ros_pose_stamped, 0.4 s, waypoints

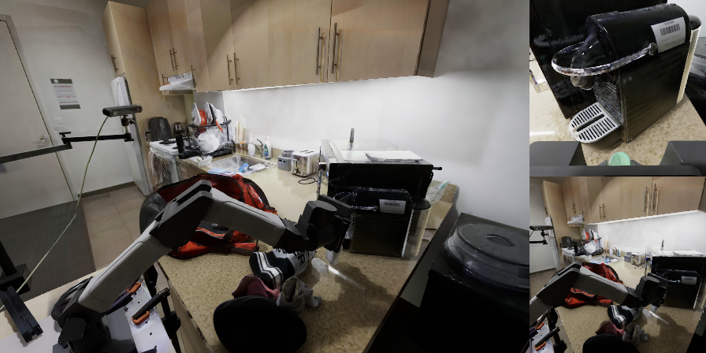R 623 -240 260, 96 4 -28, 1 -99 -11, 23. Camera 83 -510 689, 63 70 -35, 73 -68 -4
pose: {position: {x: 0.6235, y: -0.2402, z: 0.2601}, orientation: {x: -0.800, y: 0.029, z: -0.598, w: 0.044}}
gripper: {position: 0.0228}

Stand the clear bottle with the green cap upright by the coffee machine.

pose: {position: {x: 0.6352, y: -0.2376, z: 0.2782}, orientation: {x: -0.782, y: -0.017, z: -0.623, w: 0.026}}
gripper: {position: 0.0120}
